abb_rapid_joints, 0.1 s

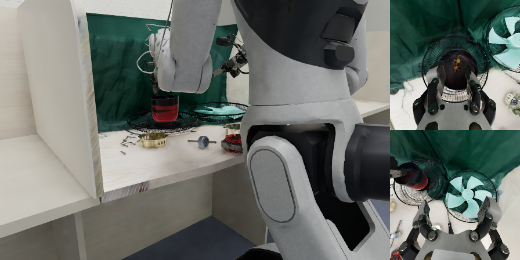R joints -89 -73 91 -127 -73 0 63, 456 -243 215, 81 13 -57, 17 -98 2, 118. L joints 60 -96 -66 -84 84 -5 -58, 550 -7 157, 64 -36 -68, -50 -87 -1, 45. Camera -380 590 298, 74 -61 -27, -63 -77 1
T_ROB_R: MoveAbsJ [-89.3,-73.2,90.7,-127.1,-73.2,0.2,63.4], vmax, fine, tool0;
T_ROB_R: g_MoveTo 117.8;
T_ROB_L: MoveAbsJ [59.6,-96.3,-65.9,-83.9,84.2,-4.6,-58.2], vmax, fine, tool0;
T_ROB_L: g_MoveTo 44.7;

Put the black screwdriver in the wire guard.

T_ROB_R: MoveAbsJ [-95.9,-71.7,92.8,-129.6,-71.4,-2.0,63.4], vmax, fine, tool0;
T_ROB_R: g_MoveTo 98.8;
T_ROB_L: MoveAbsJ [66.5,-92.7,-67.2,-95.0,84.1,-3.7,-60.7], vmax, fine, tool0;
T_ROB_L: g_MoveTo 59.8;
